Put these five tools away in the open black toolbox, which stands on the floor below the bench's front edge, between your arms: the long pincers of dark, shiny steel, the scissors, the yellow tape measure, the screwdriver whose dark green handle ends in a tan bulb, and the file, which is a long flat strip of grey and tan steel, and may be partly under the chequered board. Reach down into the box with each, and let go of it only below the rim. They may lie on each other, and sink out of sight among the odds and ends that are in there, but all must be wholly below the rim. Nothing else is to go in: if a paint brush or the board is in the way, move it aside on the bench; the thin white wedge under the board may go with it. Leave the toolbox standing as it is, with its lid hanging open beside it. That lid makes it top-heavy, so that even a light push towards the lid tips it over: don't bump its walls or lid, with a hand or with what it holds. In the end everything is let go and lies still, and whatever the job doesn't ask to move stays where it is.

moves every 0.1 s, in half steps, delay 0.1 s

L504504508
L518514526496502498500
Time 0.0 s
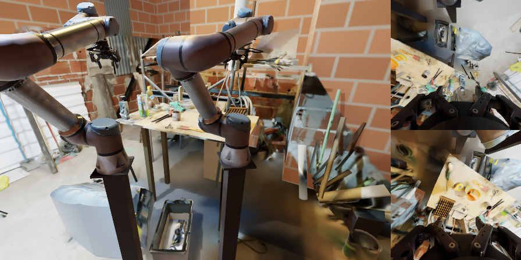C523 R558528553494588548400497493087 L376525535496586550400501491088

L540532558492504498500
L568556592486506496500
L595584626480506496500
L625614655474508494500
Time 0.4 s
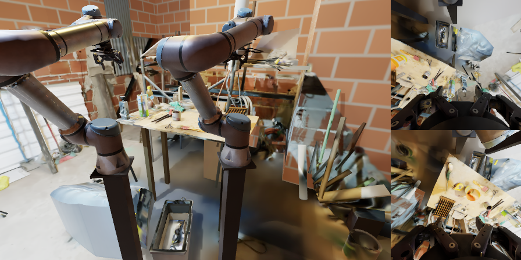C523 R558528553494588548400497493087 L381529543498588547400501493088

L653648673470508494500
L627624637474508496500
L643650639472508496500
L661678635470508498500
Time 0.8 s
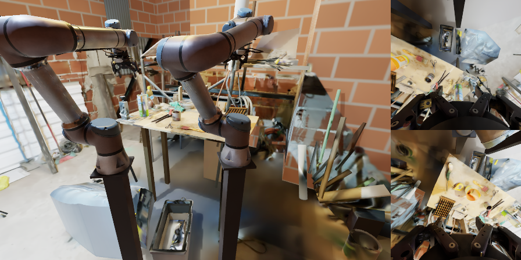C523 R558528553494588548400497493087 L397545561501593536400503496088

L632648605476506498500
L652682605472506498500
L666710595470506500500
L634674573476506500500
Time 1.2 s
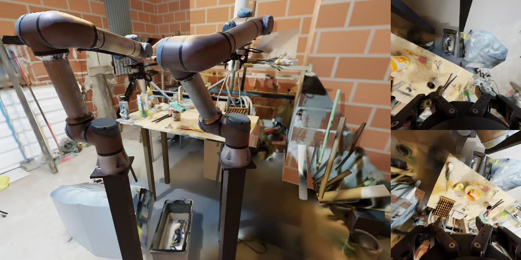C523 R558528553494588548400497493087 L415566575503597525400503498088

L648702565474506502500
L650722551472506502500
L620678537478504502500
L622694527476504504500
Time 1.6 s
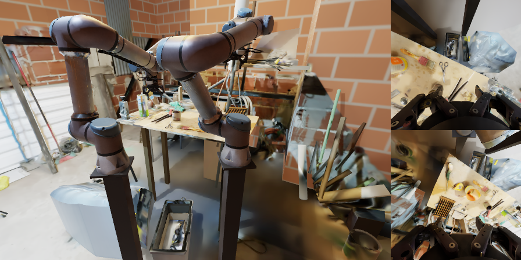C523 R558528553494588548400497493087 L432590583503599513400503500088

L616696515478504504500
L612696505478504504500
L598680496480504504500
L576640494484502504500
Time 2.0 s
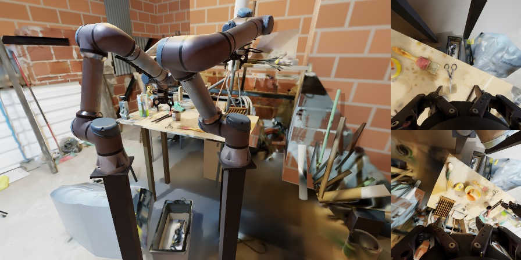C523 R558528553494588548400497493087 L445613584501600504400501502088

L550594494490502502500
L530556496
L516528498
L508514500
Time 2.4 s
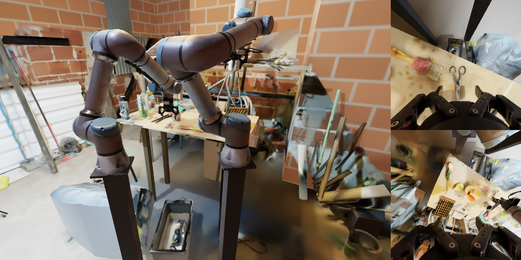C523 R558528553494588548400497493087 L451624583500600500400500502088

L504506502
L504504502
hold
hold
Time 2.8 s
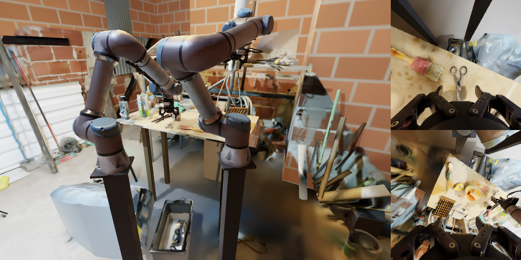C523 R558528553494588548400497493087 L452625583500600500400500502088

hold
hold
hold
hold
L498500498500500500461
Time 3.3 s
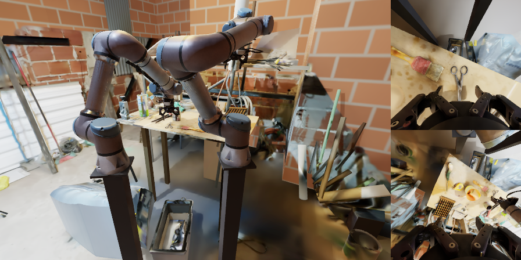C523 R558528553494588548400497493087 L452625584500600500400500503088

L496502498500498500461
L496504496500498500461
L496506496
L494506494500498500469
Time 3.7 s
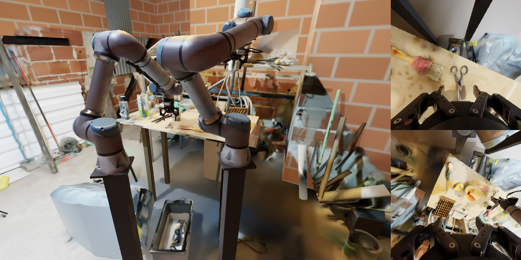C523 R558528553494588548400497493087 L452625583500600500400500502057

L494506496500498500484
L494506496
L494506496
L494508496
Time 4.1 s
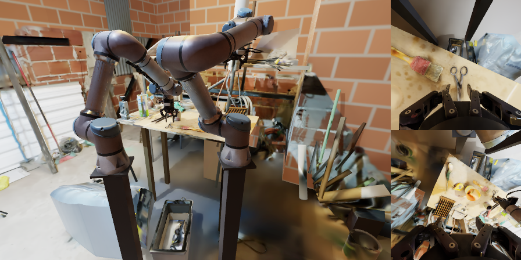C523 R558528553494588548400497493087 L451626583500600500400500501048

L494508496
L494508496
L496508496
L496510498
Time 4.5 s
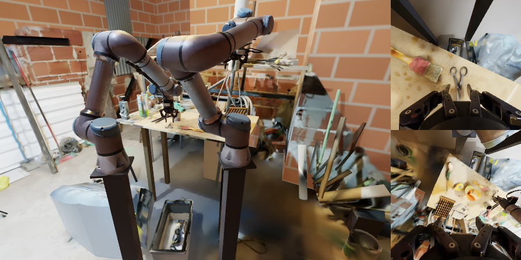C523 R558528553494588548400497493087 L451626583501600500400501501048

L496510498
L496512498
L496512498
L496512498
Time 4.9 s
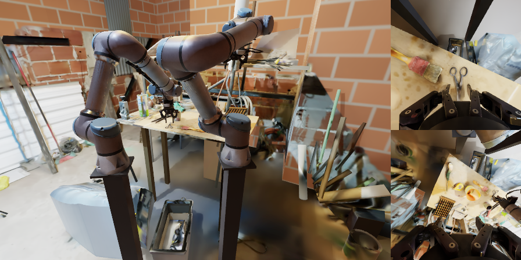C523 R558528553494588548400497493087 L451627583501600500400501501048

L496512498
L498510498
L498510498
L498510498
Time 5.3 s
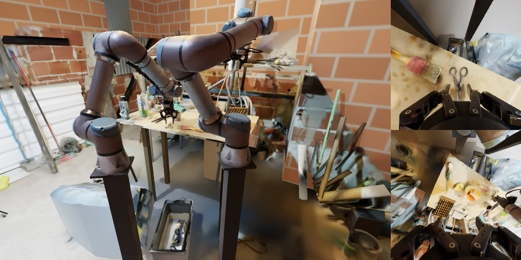C523 R558528553494588548400497493087 L451628583501600500400501501048

L498512498
L498512498
L498512498
L496510498
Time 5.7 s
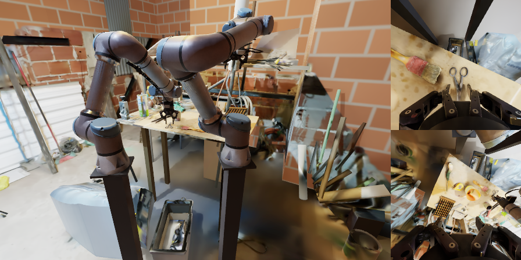C523 R558528553494588548400497493087 L451629583501600500400501501048

L496510498
L496510498
L498510498
L498510498
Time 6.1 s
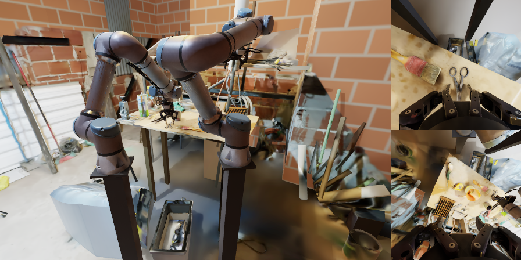C523 R558528553494588548400497493087 L451630583501600500400501501048

L498510498
L498508498
L498508498
L498508498
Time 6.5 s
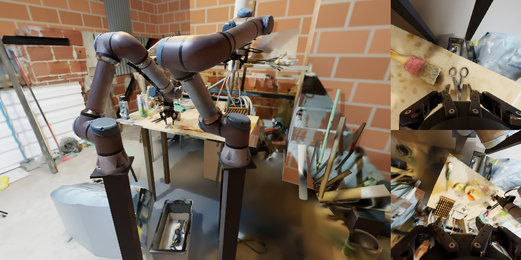C523 R558528553494588548400497493087 L451631583501600500400501501048

L498510498
L496510498
L496510498
L498510498
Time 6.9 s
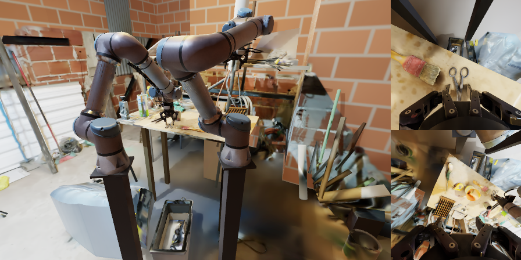C523 R558528553494588548400497493087 L451632583501600500400501501048

L498510498
L498510498
L498510498
L498510498
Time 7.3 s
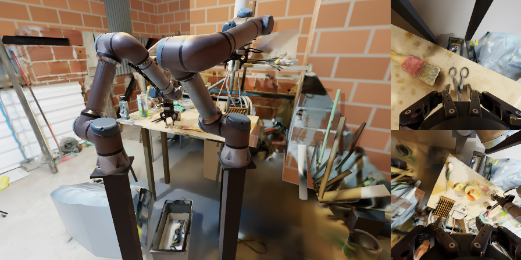C523 R558528553494588548400497493087 L451633583501600500400501501048

L498510498
L498510498
L496508498
L496508498
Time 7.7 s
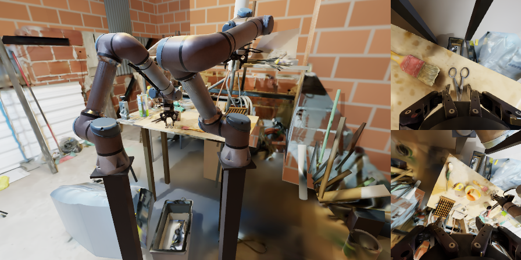C523 R558528553494588548400497493087 L451633583501600500400501501048

L500500500
hold
L500498500
L498496500
hold
L500496500
L500494500
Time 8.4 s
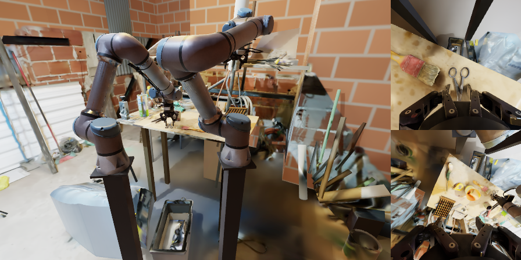C523 R558528553494588548400497493087 L451633583500600500400500501048

L500496500500500500460
L500496500502500500460
L500496500502500500460
hold
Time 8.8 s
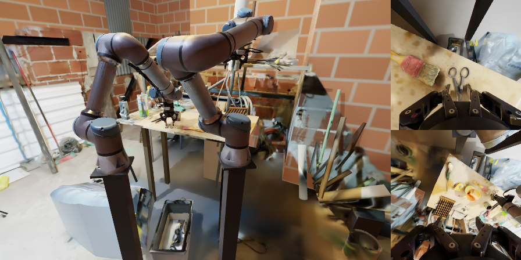C523 R558528553494588548400497493087 L451633583500600500400500501040

L498498500500500500461
L498500498500500500476
L498500498500500500483
L498500498500500500483
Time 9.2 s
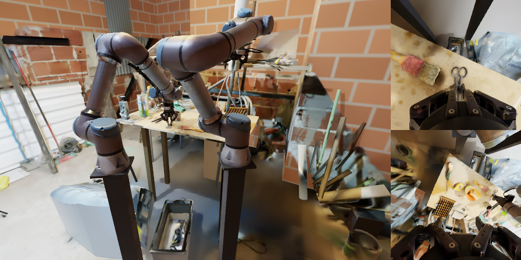C523 R558528553494588548400497493087 L451632583500600500400500501018

L500500500500500500483
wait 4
L496460492
L490418482
L478388456500504500490
L466370432
L468400436
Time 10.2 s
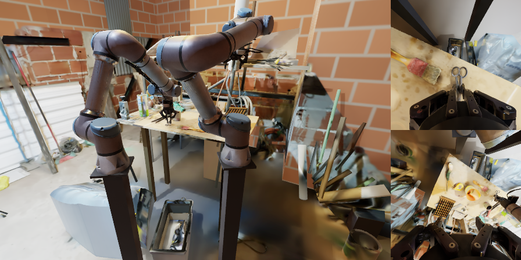C523 R558528553494588548400497493087 L449621579500600501400500502018

L476432450
L484462468
L492482482
L496492490
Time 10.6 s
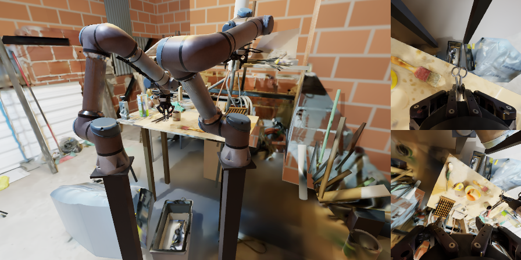C523 R558528553494588548400497493087 L447615574500600501400500503018

L498498494
hold
hold
hold
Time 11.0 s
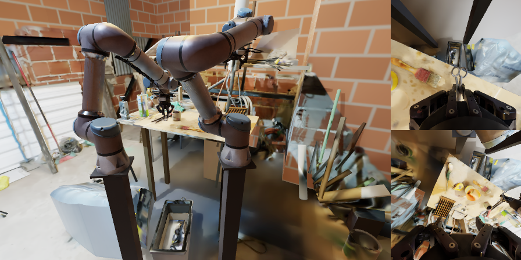C523 R558528553494588548400497493087 L446614573500600500400500503018

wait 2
L494502492
L476508464
L448516424502502498490
L419526380
L393538341
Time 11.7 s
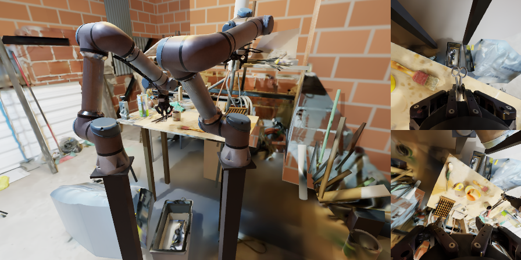C523 R558528553494588548400497493087 L441616565501600501400501504018

L375548315504500498490
L371554307
L379554321
L403544358
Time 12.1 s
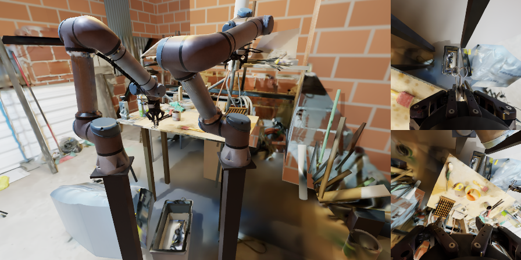C523 R558528553494588548400497493087 L427622544501600502400501504018

L434532404
L460518444
L480510472
L490504486
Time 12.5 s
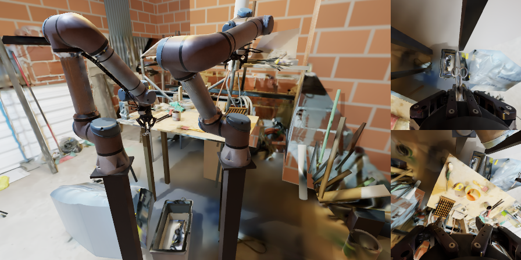C523 R558528553494588548400497493087 L421625535501600502400501504018

L494502494
hold
hold
hold
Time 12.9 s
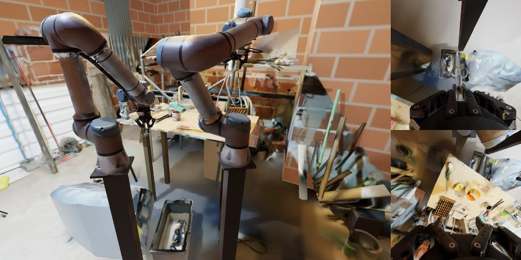C523 R558528553494588548400497493087 L420625534501600502400501504018

hold
L502506504
L506524506
L508552510
L510588512498500500490
L510622512496502502490
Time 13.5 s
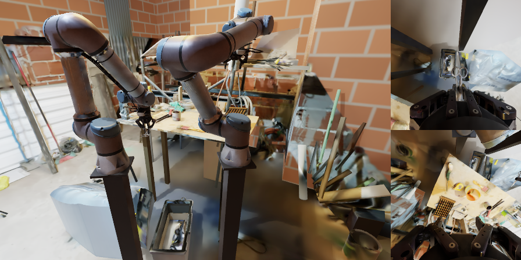C523 R558528553494588548400497493087 L420629535502600503400501503018

L508654506494502502490
L502678498492504502490
L494694484490504502490
L486702470490504502490
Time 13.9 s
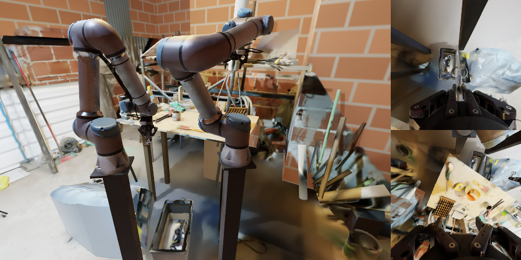C523 R558528553494588548400497493087 L421647536501600500400501504018

L476700454490504502490
L468690442492502502490
L462672436492502502490
L462648434492502502490
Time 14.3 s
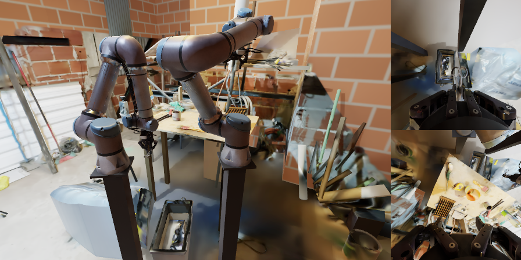C523 R558528553494588548400497493087 L419671531500600497400500505018

L464618438494502502490
L472586450
L480556466
L488532478
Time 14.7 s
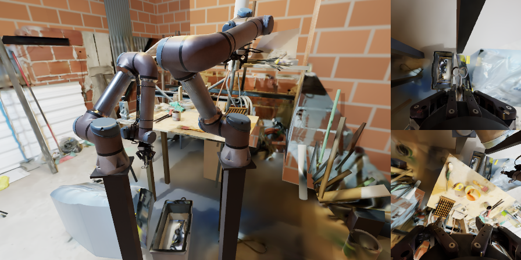C523 R558528553494588548400497493087 L414685524499600495400500506018

L494518488
L498510492
L500506496
L500504496
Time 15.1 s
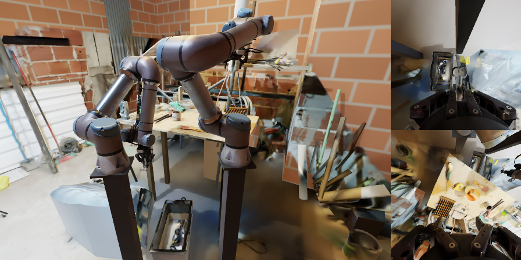C523 R558528553494588548400497493087 L414686523499600494400499506018

hold
hold
hold
hold
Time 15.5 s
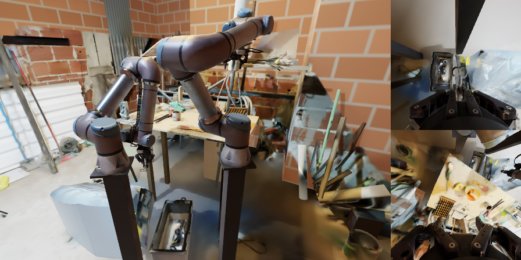C523 R558528553494588548400497493087 L414686523499600494400499506018

hold
L506506504
L522522514
L546552528
L576588540
L604630548502502500490
L632670549
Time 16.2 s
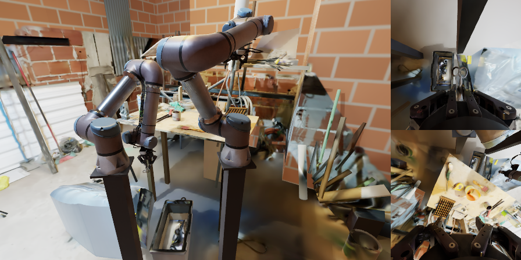C523 R558528553494588548400497493087 L422696527499600494400499506018

L652708541504502500490
L622672529
L626696513
L628722493504502500490
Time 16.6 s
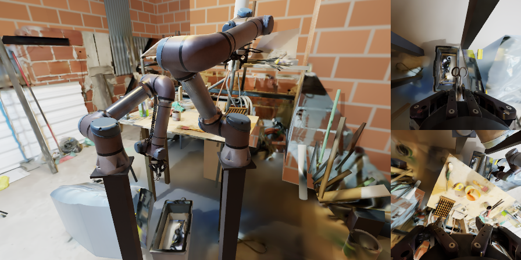C523 R558528553494588548400497493087 L436716531499600495400499507018

L600680490
L602710470504502500490
L596734450
L574690456
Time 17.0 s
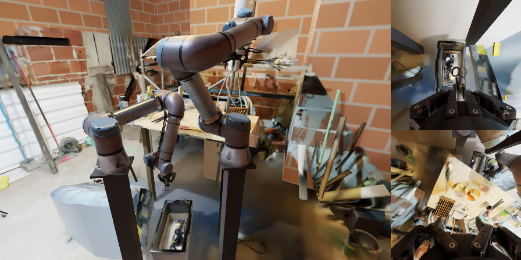C523 R558528553494588548400497493087 L450740529499600496400499508018

L566712436504500500490
L552724422504502498490
L538740404
L524690422
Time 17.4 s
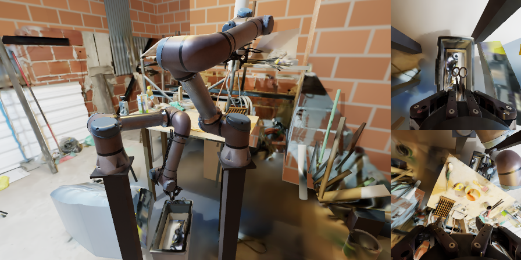C523 R558528553494588548400497493087 L458766521499600498400499509018

L510684416504502498490
L496668418
L486658418
L480638426
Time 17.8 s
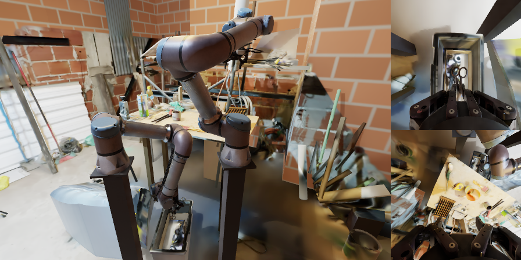C523 R558528553494588548400497493087 L459789510500600499400500510018

L480604444
L484568464
L490540480
L496520490
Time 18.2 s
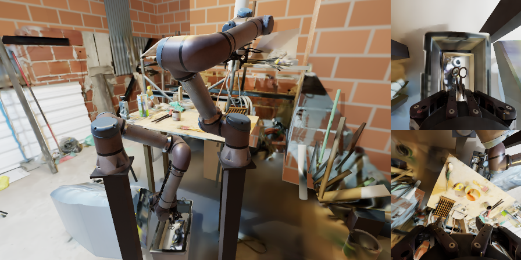C523 R558528553494588548400497493087 L456801503500600499400500510018

L500510496
L500504500
hold
hold
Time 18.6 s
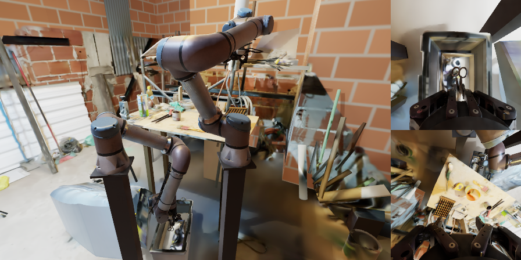C523 R558528553494588548400497493087 L456802503500600499400500510018

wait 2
L500512500
L500524500
L500534498
L498542498
L498546496
L498548496
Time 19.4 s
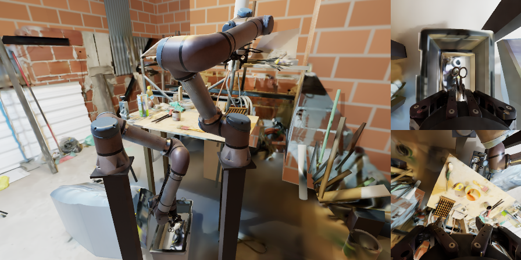C523 R558528553494588548400497493087 L456806503500600500400500509018

L500550496
L500550496
L500540498
L498540498
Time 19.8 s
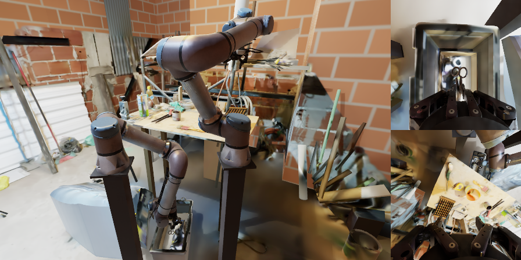C523 R558528553494588548400497493087 L456812503500600500400500509018

L498540498
L498544496
L498546496
L498548496
